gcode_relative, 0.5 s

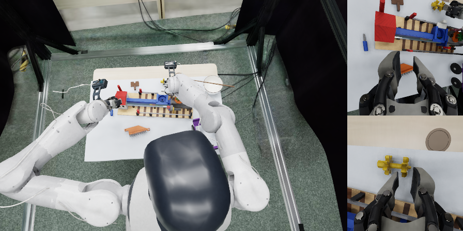R 648 -2 44, 54 16 -83, 7 -99 -14, 21. L 459 260 224, 55 -30 -78, 0 -93 36, 20. Camera 9 16 1235, 33 -2 -94, -5 -100 0

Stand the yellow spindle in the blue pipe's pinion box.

T1 G91 G1 X4.1 Y1.3 Z-7.5 A0.0 B0.0 C0.0 S22.0
T2 G91 G1 X0.0 Y0.0 Z0.0 A0.0 B0.0 C0.0 S20.1
